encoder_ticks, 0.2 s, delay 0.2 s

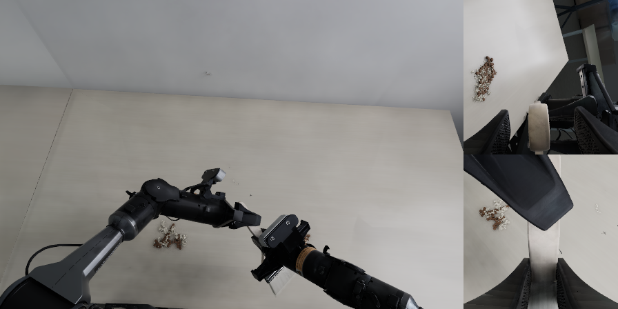R joints 59 69 -38 -16 18 30, 191 -33 203, 47 57 -67, 70 -71 -12, 21. L joints -23 90 -51 -77 58 40, 226 -4 231, -3 -89 -46, -31 -43 85, 53. Camera 35 43 910, 46 -1 -89, 3 -100 2
2719,2833,1616,1865,2258,2388,21,1782,3077,1465,1168,2711,2505,53

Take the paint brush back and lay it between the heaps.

2729,2875,1583,1851,2292,2446,0,1859,2956,1485,1392,2752,2373,55
